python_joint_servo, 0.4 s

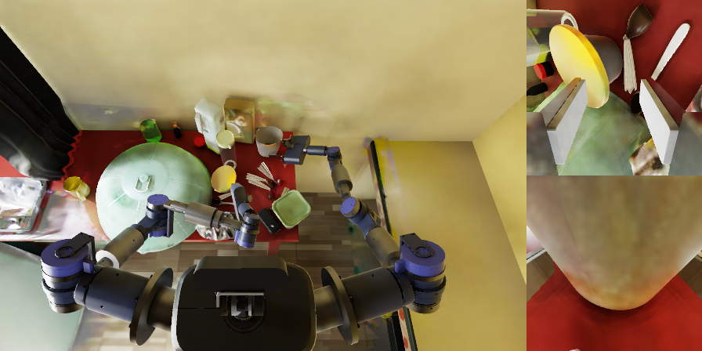R joints 142 -85 -40 -13 35 63 -110, 726 -107 32, 32 84 -44, 94 -35 1, 86. L joints 36 94 -2 -89 -21 117 -26, 426 78 119, 59 27 -76, -74 -19 -65, 37. Camera -92 -32 1332, 46 -1 -89, 0 -100 1
right.servo_j([2.481, -1.475, -0.702, -0.223, 0.618, 1.098, -1.926])
right.gripper.move(0.086)
left.servo_j([0.620, 1.647, -0.030, -1.551, -0.359, 2.041, -0.447])
left.gripper.move(0.037)

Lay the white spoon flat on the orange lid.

right.servo_j([2.481, -1.477, -0.703, -0.220, 0.618, 1.100, -1.925])
right.gripper.move(0.071)
left.servo_j([0.634, 1.518, -0.184, -1.509, -0.638, 1.784, -0.109])
left.gripper.move(0.036)
